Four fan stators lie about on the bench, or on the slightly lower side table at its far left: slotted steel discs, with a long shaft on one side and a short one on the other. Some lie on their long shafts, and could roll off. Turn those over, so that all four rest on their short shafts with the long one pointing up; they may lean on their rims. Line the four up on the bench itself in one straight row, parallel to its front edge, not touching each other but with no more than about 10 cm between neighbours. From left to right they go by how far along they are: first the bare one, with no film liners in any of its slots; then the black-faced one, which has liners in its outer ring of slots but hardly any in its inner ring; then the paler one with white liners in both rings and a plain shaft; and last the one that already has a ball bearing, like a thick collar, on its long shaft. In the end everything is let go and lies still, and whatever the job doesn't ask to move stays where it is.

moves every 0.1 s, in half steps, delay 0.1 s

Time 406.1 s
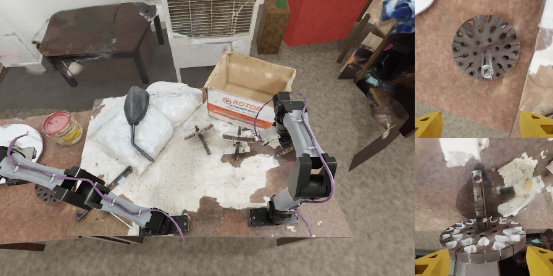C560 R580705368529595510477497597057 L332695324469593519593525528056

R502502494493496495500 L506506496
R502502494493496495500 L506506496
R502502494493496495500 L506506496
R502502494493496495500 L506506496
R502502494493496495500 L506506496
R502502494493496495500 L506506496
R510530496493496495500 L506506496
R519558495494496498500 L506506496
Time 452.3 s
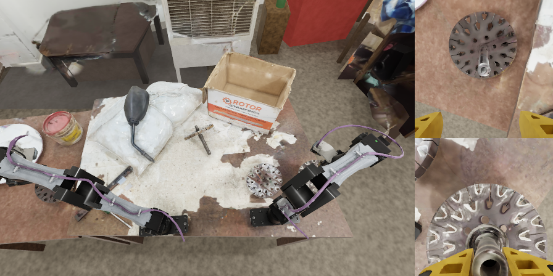C560 R606702333484596524573496568017 L333696323471594518593523527056

R499548558541494506490
R502538559540494507490
R504530560541496506490
R497526555537496510490
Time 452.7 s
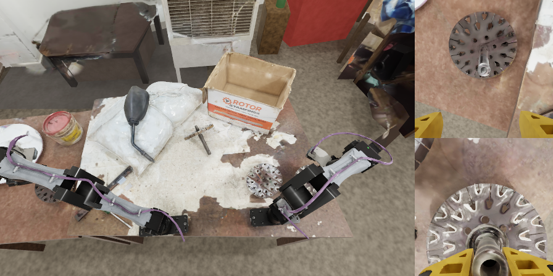C560 R605711333483596523572496569018 L333696323471594518593523527056

R490528548532498517490
R477530542525498519490
R467536539518496520490
R446546539506496511490
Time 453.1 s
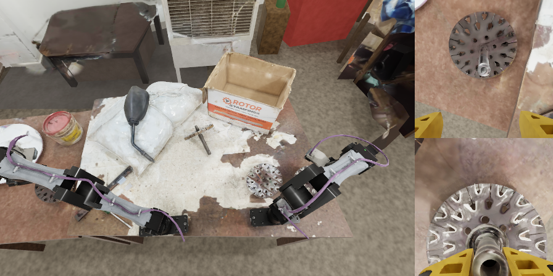C560 R605714333484596523572495569017 L333696323471594518593523527056

R427562538493494501490
R427574527484496496506
R436580515481502499500
R455556510488510508539
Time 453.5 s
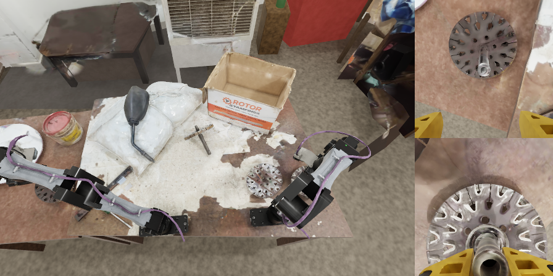C560 R600717335499599513565490575018 L333696323471594518593523527056

R468534505494512515539
R484490498497512514522
R491454496497510512500
R493430495498508510500
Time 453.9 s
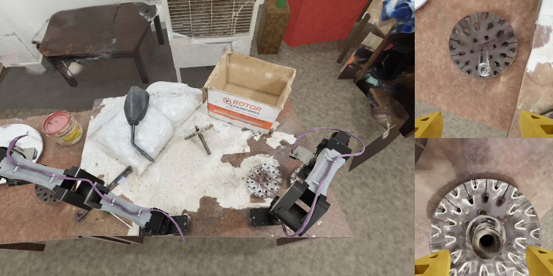C560 R600711335507599513567485573056 L333696323471594518593523527056

R491430490495506513500
R483480489491504522500
R478526496488502530500
R476560501487500533500
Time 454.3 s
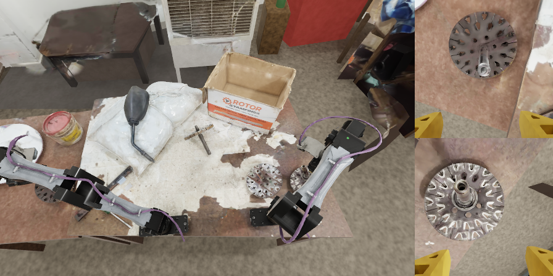C560 R602692334517597518567475570056 L333696323471594518593523527056

R480564512489500532500
R486562518493500529500
R487562521494500530500
R489560523495500528500
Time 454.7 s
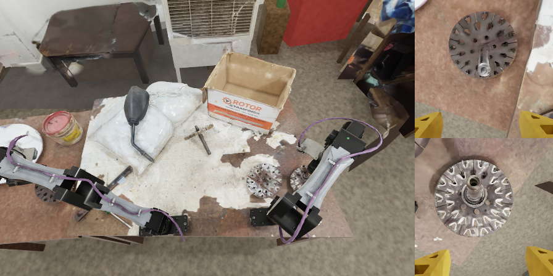C560 R601692331516598515568478570056 L333696323471594518593523527056

R489560523495500528500
R489560523495500528500
R489560523495500528500
R489560523495500528500
R489558522495500528500
R487550521499500525500
R490530520503500519500
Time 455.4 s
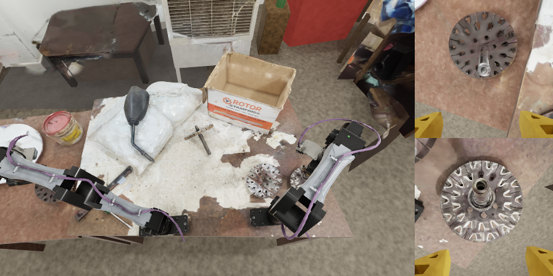C560 R600696331510599510569486571056 L333696323471594518593523527056

R490520520506498513500
R491520518506498513500
R491520518506500513500
R491520518506498513500
R491520518506498513500
R491520518506498513500
R490520515506498513500
R490520515504498512500
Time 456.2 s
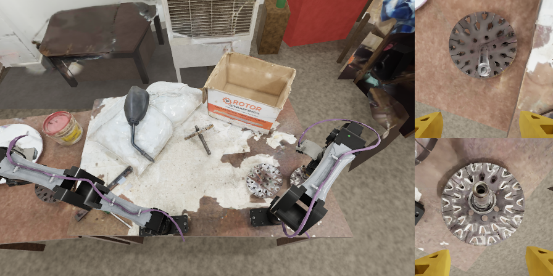C560 R600697332509599510569487571056 L333696323471594518593523527056

R492516514504498512500
R492514514503498510500
R493514512503498510500
R493514512503498510500
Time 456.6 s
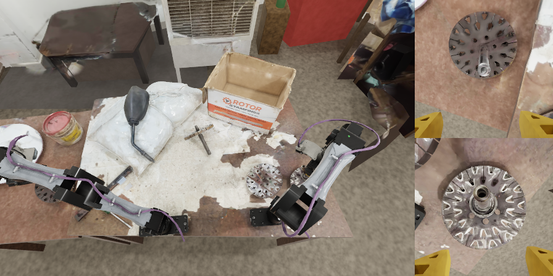C560 R600698332507599511570487571056 L333696323471594518593523527056

R493512512503498510500
R493512512503498510500
R493514512503498510500
R493514512503498510500
R493512512503498510500
R493512512503498510500
R493514512503498510500
R493514512503498510500 L492528503500498500500
R494514510503498510500 L486558509500494500500
R494514510503498510500 L486558509500494500500
R494512510503498510500 L475558514500490504500
R493514512501498509500 L465556518503488510500
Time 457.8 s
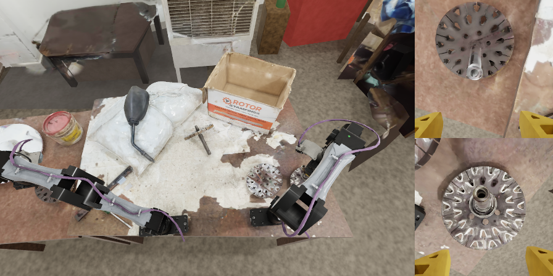C560 R600698332507599511570487570056 L333705323475595516594520528056

R493514512501498509500 L469552518503490508500
R493514512501498509500 L472560521502490505500
R494512510503498510500 L469562524502492505500
R494512510503498510500 L471570525501492503500
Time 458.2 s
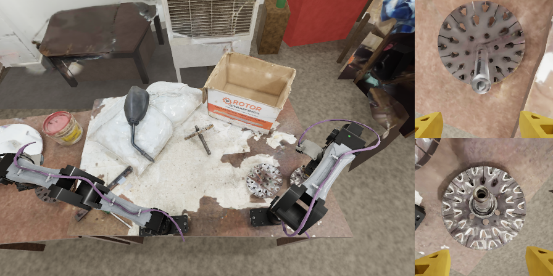C560 R600698332507599511570488570056 L329711324471594516592523532056

R494510510501498507500 L481562520502494501500
R494510509502498505500 L484554517
R495510507502498505500 L485544516
R495510507502500505500 L483542517
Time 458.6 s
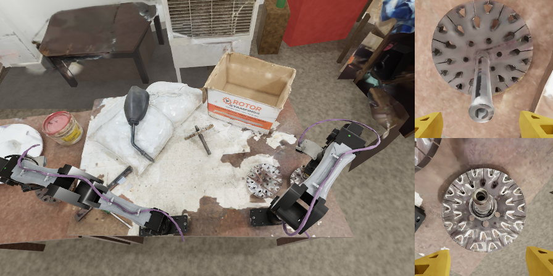C560 R600698333506599511570488570056 L327718325471594515591523534056

R495508507502498505500 L487546516
R495508507502498505500 L490546515
R495508507502498505500 L492544514
R495508507501498507500 L494542515
